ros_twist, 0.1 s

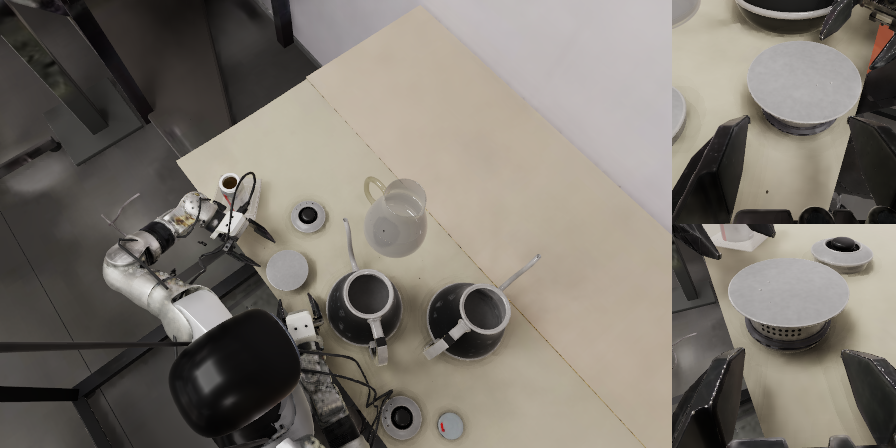R 143 115 32, 33 89 -32, 94 -35 -1, 55. L 145 238 58, 39 -81 -43, -90 -44 0, 55. Camera 102 -88 996, 21 29 -94, 81 -59 0

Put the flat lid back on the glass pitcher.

right_twist: {linear: {x: 0.000, y: 0.000, z: 0.000}, angular: {x: 0.00, y: 0.00, z: 0.00}}
right_gripper: {position: 0.055}
left_twist: {linear: {x: -0.005, y: 0.002, z: -0.031}, angular: {x: -0.13, y: -0.04, z: -0.01}}
left_gripper: {position: 0.054}
